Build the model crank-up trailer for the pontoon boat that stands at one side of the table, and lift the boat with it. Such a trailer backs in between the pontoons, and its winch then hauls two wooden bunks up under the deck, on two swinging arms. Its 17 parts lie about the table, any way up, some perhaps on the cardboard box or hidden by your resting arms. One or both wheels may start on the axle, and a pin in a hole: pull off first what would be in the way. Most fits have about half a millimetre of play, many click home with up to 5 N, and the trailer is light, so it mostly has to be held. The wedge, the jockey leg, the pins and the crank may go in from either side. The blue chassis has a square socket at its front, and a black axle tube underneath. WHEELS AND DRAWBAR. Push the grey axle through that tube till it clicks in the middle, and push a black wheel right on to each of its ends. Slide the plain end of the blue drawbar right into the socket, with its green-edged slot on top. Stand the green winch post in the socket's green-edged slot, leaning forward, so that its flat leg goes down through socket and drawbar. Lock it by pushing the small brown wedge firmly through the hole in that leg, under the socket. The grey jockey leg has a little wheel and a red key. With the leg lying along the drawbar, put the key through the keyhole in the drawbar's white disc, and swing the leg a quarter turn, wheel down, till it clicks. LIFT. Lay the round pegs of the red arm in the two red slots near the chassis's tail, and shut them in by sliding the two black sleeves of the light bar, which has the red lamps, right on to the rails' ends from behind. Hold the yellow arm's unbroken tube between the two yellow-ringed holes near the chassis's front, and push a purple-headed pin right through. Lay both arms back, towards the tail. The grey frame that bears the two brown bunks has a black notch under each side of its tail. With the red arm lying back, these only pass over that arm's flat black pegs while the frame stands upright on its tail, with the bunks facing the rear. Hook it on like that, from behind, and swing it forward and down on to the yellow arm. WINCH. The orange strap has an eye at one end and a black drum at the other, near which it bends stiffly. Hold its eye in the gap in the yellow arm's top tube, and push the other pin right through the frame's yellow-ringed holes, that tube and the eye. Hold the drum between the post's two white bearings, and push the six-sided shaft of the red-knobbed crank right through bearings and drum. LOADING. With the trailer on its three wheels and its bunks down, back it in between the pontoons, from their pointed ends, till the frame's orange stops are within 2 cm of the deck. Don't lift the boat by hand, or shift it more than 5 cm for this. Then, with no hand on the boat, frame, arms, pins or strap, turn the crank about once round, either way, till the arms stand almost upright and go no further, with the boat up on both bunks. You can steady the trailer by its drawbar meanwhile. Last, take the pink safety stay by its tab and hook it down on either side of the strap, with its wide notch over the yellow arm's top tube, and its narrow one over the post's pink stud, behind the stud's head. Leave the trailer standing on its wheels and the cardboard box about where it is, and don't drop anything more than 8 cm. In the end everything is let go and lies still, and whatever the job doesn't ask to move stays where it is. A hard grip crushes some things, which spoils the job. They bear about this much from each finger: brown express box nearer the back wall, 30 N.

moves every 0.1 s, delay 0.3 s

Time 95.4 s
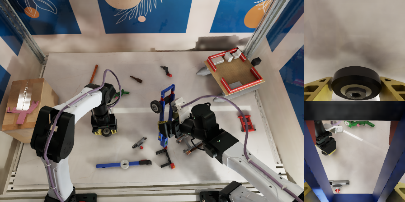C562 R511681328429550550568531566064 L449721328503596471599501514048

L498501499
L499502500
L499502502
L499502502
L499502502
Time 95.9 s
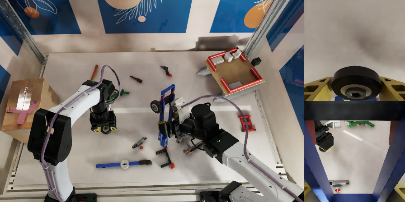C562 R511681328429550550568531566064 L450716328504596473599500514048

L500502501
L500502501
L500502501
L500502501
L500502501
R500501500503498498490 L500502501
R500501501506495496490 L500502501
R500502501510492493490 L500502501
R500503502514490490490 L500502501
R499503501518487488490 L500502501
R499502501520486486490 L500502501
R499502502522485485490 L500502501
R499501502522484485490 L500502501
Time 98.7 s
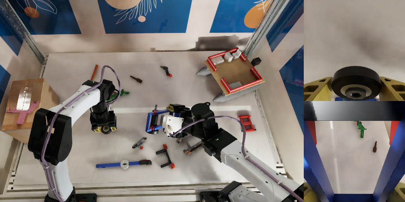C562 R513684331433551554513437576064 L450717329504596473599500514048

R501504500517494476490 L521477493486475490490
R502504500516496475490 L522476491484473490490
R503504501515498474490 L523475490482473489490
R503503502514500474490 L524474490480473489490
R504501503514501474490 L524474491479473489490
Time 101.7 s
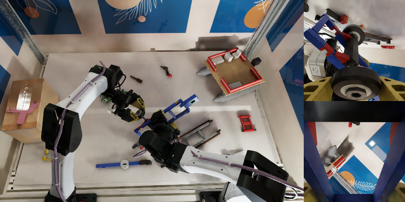C562 R514688335512532594438428532064 L490690335576553463535515593048

L505490493496499496490
L504491493496499497490
L503492495498499498490
L501492497
L500493498
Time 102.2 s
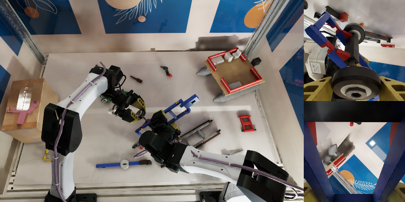C562 R515689335513532594436430533064 L490690335578551462534516593048

L500493500
L500495500
hold
hold
hold
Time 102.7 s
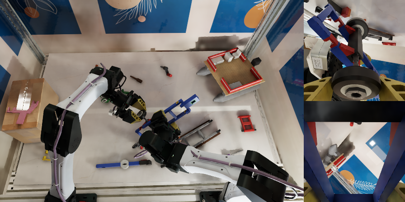C562 R515689335513532594436430533064 L491688334579549462534518592048

hold
L500504499499501500490
L500506498
L500506498
L500506498
L500504499
L500504500
L500504500
L500504500
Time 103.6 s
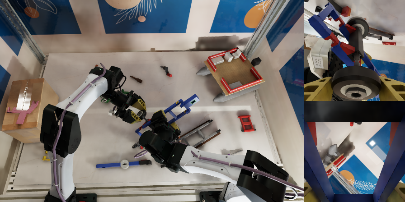C562 R515689335513532594436430533064 L491688333579549462534518592048

L500504500
L500504500
L500504500
L500504500
L500504500
L500504500
L500503500
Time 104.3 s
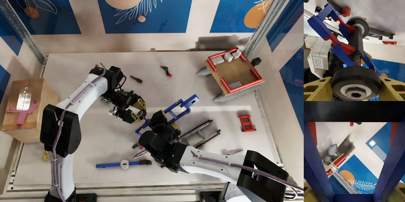C562 R515689335512532594436430533064 L491688333579549462534517592048

L500503500
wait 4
L501501499
L502502498
L502503498
L503503498
L503503500
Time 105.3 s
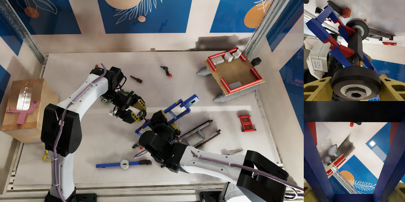C562 R515689335512533594436430533064 L491689333578548461535518592048

L503503500
L503501500
L502500501
L501498501
L501498502
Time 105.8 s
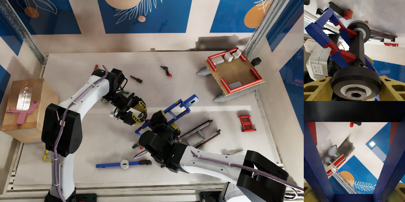C562 R515689335512533594436430532064 L492691332578548460535518592048

L501498502
L500498501
L500498501
L500497501
L499497502
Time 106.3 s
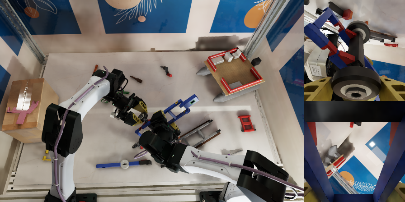C562 R515689335512533594436430532064 L492691332578548460535519592048

L499497502
L499497501
L500497501
L499497502
L502499500
L504502499
L505503498
L506505497500500501490
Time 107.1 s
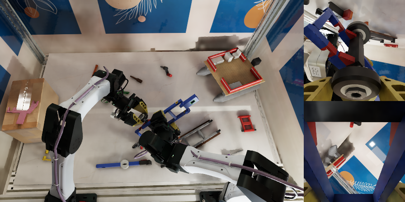C562 R515689335512533594436430532064 L493691332578548460534519592048

L506506497
L506506496
R499498501 L505505496
R499498501 L504504497
R498498501 L502502498
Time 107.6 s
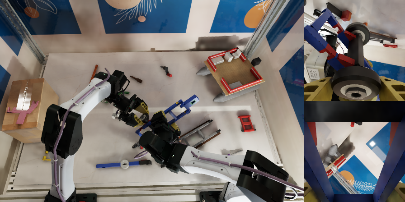C562 R515689334512533594436431533064 L494692332579548461534519592048

R498498501 L502501498
R498498501 L501501498
R499498501 L501501498
R499498501 L501500498
R498498501
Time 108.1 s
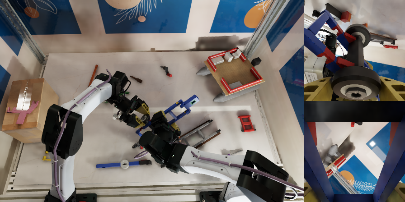C562 R515690334512533594436431533064 L495693331579548461534519592048

R498498501
R499498501
R499499501
hold
R498499500
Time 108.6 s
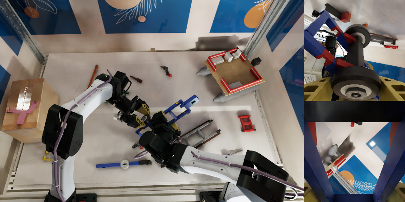C562 R515689334512533594436431533064 L495694331578548461534518592048

R498499500
L499500499499500500514
L499500500499500500512
L499500499499500500511
hold
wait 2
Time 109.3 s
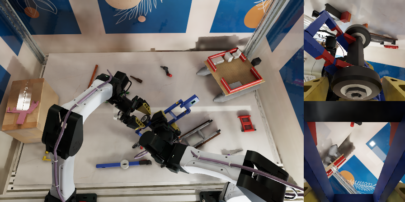C562 R515689334512533594436430533064 L495694331578549461534518592059

L493497503
L488494505
L486492507
L486493509500499500500
L486496509
L488499507
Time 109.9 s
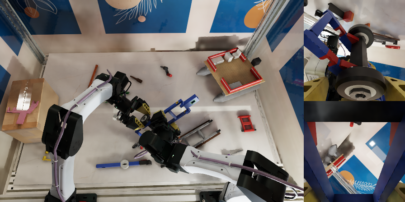C562 R515689335512532594436430532064 L494693330578548460535519592059

L489498508
L489499508
L488501508
L489503508
L491506507
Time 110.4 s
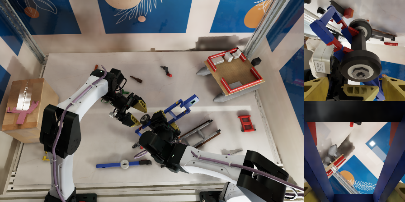C562 R515689335512532594436430532064 L491689332579548461535518592059

L494508506498500502500
L495511505497500502500
L495512505497500502500
L496512505497500502500
L496512506498500502500
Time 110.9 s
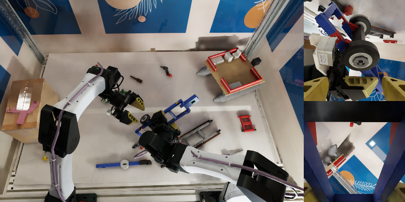C562 R515689335512532594437430532064 L489686333579548462535517592059

L496511505498499502500
L497508503
L499504501
L500502500
hold
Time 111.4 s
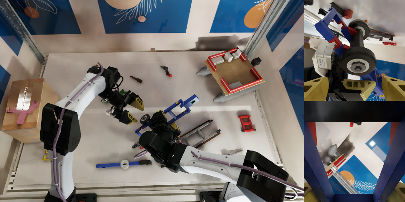C562 R515689335512532594437430532064 L488688334578548461534518592059

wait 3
R508497503499502502490
R516494506498505505490
R528489510497508509490
R538483513497511512490
R544478513497512514490
R543478512497511515490
R534484508496508512490
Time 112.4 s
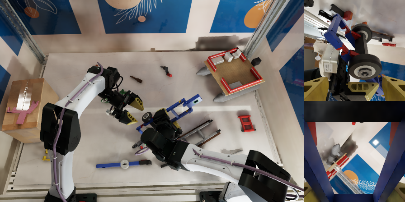C562 R519688337515534593442427537064 L488689334578549461534519592059

R534487507495508512490
R534487507495508512490
R532488506495507511490
R533486506496508512490
R532486506496508513490
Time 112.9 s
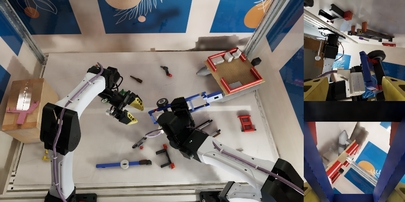C562 R534680343524539589462420546064 L488689334578549461534519592059

R530487505496507513490
R526488504496506512490
R514492499497502508490 L495497502502502500500
R506496497498500505490 L489494503503504500500
R502499495498498503490 L491496498507509501500
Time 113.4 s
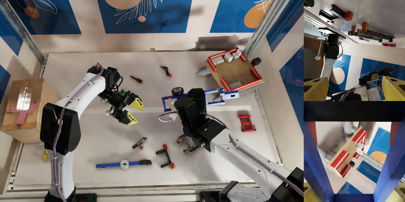C562 R547675348530546584481417552064 L488689334578548461534520592059

R502498496499498503490 L493497492511514502500
R501497496499499503490 L495499484514518502500
R501496496 L496501482516521502500
R502496497 L497502480517523502500
R501497498 L499502479518525502500
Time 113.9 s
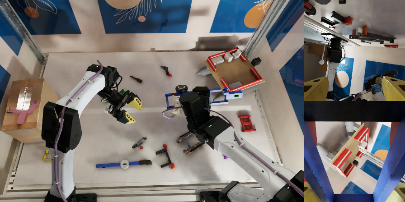C562 R549674348530549582485417554064 L486690335575552460540513591059

R501498500 L498501480518526502472
L497500481518526501472
L496499482518526501485
L496498482518527500500
L496497482518527500500
